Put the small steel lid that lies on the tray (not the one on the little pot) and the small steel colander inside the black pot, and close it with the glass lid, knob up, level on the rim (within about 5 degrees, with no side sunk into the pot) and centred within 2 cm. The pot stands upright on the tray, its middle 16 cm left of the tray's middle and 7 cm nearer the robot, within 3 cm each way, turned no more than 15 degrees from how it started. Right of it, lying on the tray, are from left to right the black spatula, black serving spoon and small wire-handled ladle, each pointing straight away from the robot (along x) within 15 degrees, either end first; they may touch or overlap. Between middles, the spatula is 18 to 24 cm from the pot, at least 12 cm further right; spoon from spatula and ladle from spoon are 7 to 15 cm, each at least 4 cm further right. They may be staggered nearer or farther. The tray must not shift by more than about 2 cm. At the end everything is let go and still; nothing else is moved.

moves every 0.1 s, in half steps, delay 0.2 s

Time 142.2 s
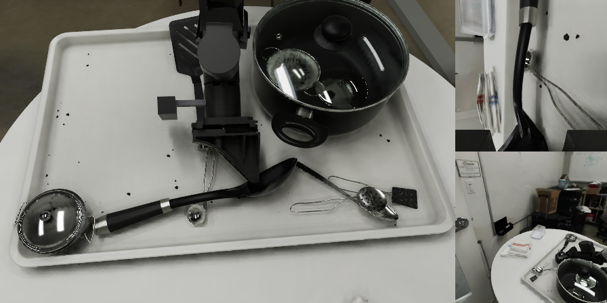C563 R509630306505545411488589544021

R500518512507500500500
R500518512507500500500
R501518510507500500500
R501518510507500500500
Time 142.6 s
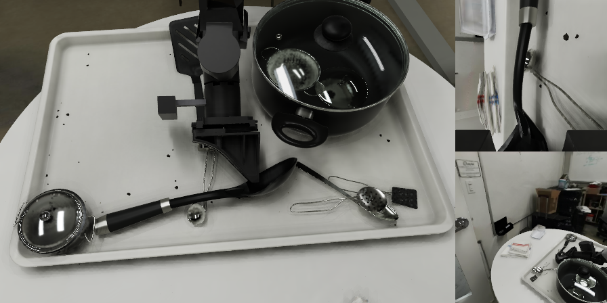C563 R509630307505545411488589544021

R501516510507500500500
R501516510507500500500
R499516509
R500516507
R500516507
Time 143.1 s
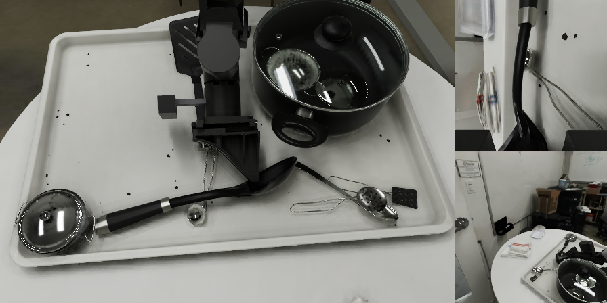C563 R509630307505545411488589544021

R500514507
R499514506
R500514507
R501514505
R501514505
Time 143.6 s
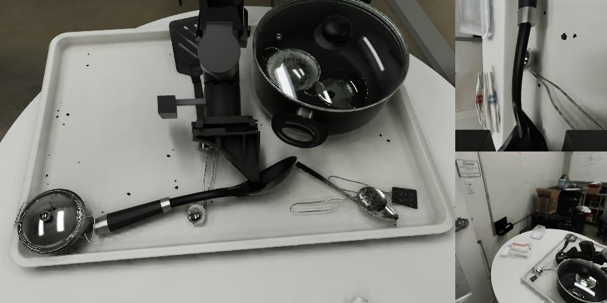C563 R509630307505546411488589545021

R499514506
R499514506
R501512505
R501512505
R500512504
R500512504
R500512504
R500512504
R500512504
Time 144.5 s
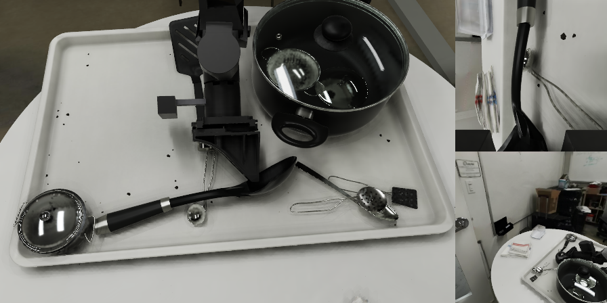C563 R509630307505546411488588545021

R500508507
R500504507
R499494509
R499484509
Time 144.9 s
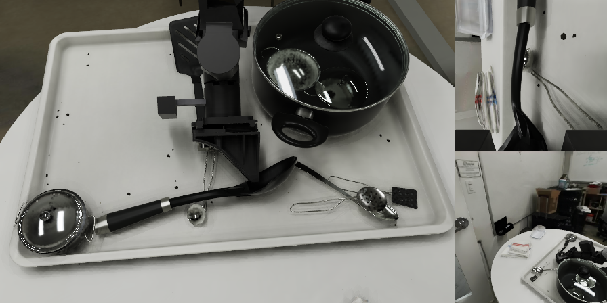C563 R509630307505546412488588546021

R495472511
R495460509
R486448508495502504500
R475436503490504505500
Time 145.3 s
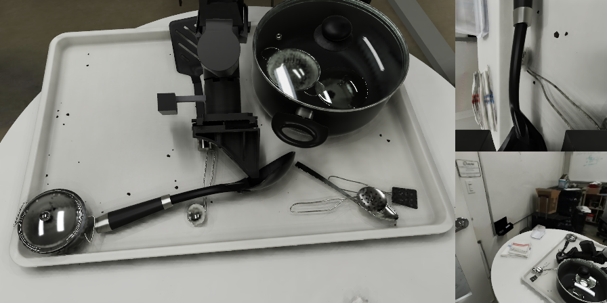C563 R509630310505551414488586550020

R458432488484510514510
R448430473479516520510
R451426461477516519506
R446430458475520522500
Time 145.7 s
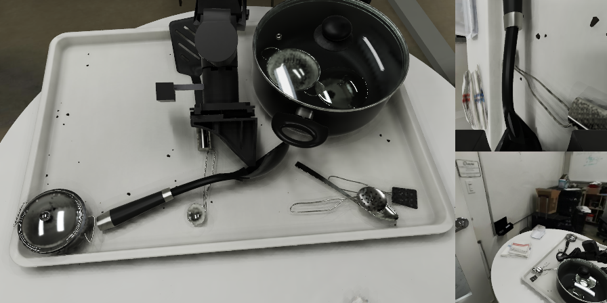C563 R507630314503554416487583553029

R442430453474524524500
R440430452474526524500
R439432451474526524500
R437432450474526524500
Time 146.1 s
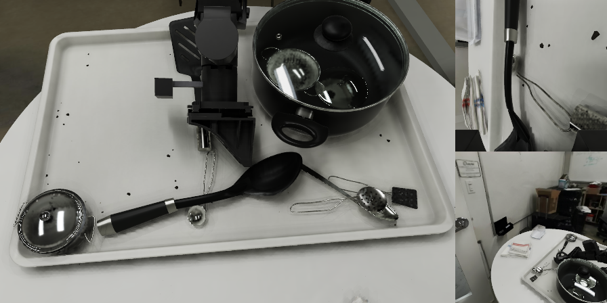C563 R505630314497554416484583553029

R437432450474526524500
R443434451473524521500
R454432453473518517500
R466434456472514511500
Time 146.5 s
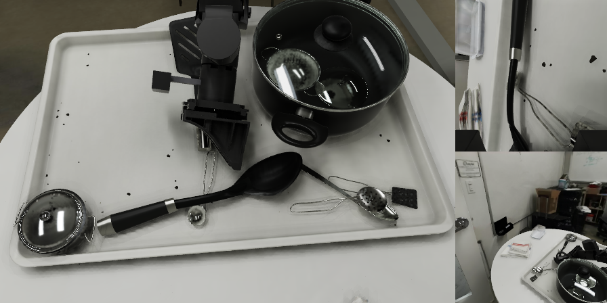C563 R500630312486553416480581555029

R475434457471508508500
R479434457471506506500
R484434457472506504500
R484434457472506504500
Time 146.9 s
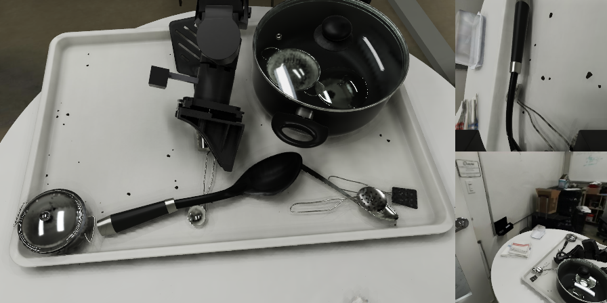C563 R497630312481553417479580556030

R487436459473504502500
R494440464474502501500
R497448470477500500500
R502458478479498499500
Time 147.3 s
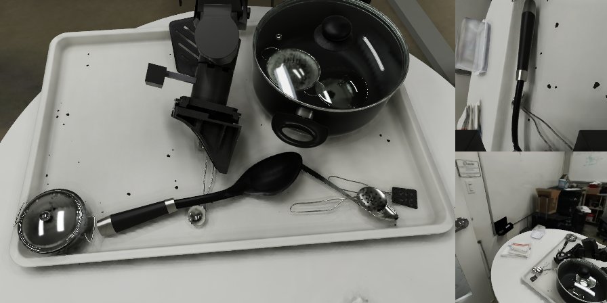C563 R495627309478548415479582553030

R503466483484498500500
R503474488488498500500
R504486493494498499500
R504494498
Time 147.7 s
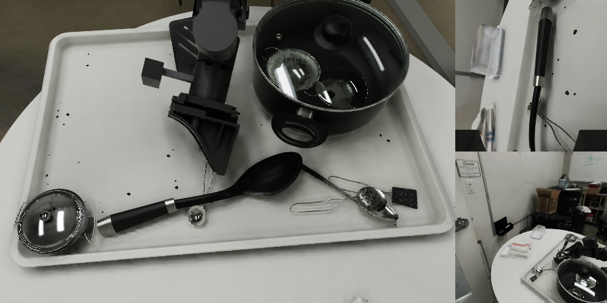C563 R495623307477543412479586547030

R504498500
hold
hold
R500506496
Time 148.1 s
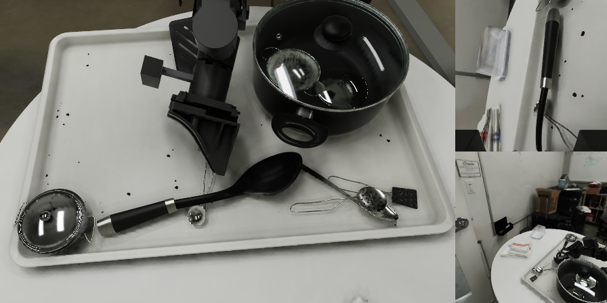C563 R495622306477541412479586546030

R501510491503498499500
R499518483505496499500
R499536483508494498500
R496554488514492499500
R495566497519492500500
R498564508520494498500
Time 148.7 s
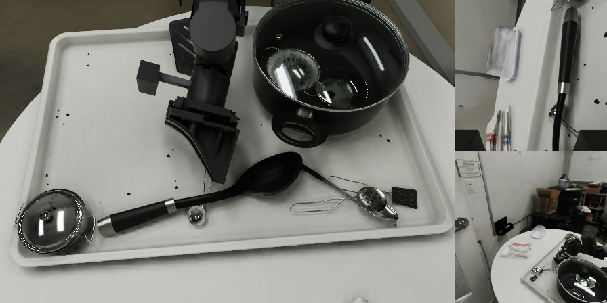C563 R494620300479537409478589541030

R502558508519496500500
R504548505516496500500
R503540502514498499500
R501544505514498499500
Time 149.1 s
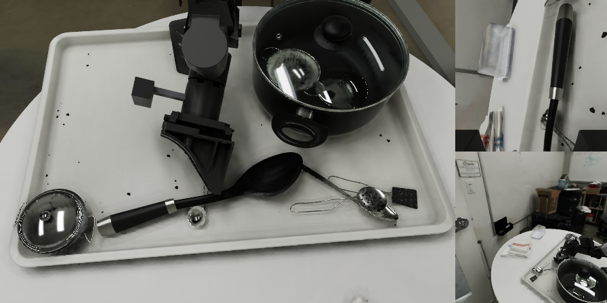C563 R493623298481539410478588543030

R501546505514498499500
R500548507514498499500
R499548509514500499500
R498550511516500500500
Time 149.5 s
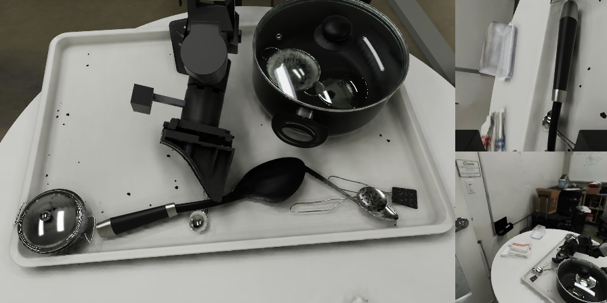C563 R494624296482539410478588542030

R499550513516500500500
R499548518516500500500
R497546520516500500500
R497546520516500500500
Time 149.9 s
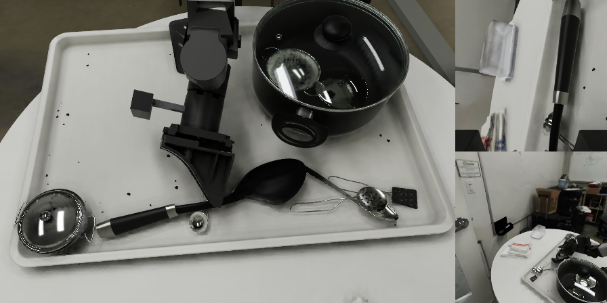C563 R494624294482539410478588542030

R497546520516500500500
R497546520516500500500
R497546520514500499500
R497544520514500499500
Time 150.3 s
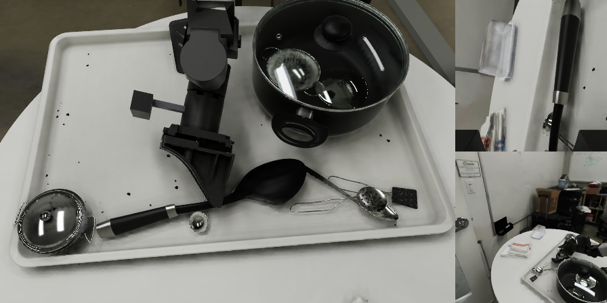C563 R494624294482539410478588543030

R497544520513500501500
R497542520512500500500
R497542520512500500500
R499542521512500500500
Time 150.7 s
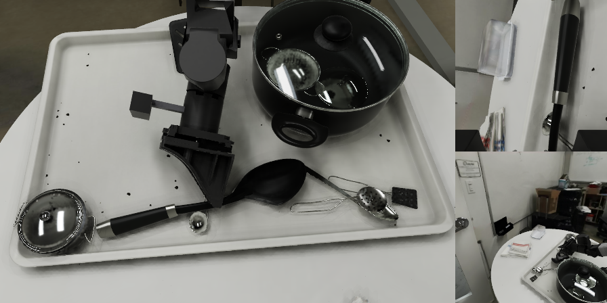C563 R494624294482540410478588543030

R500540519512500500500
R500540519512500500500
R500540519512500500500
R500538519512500500500
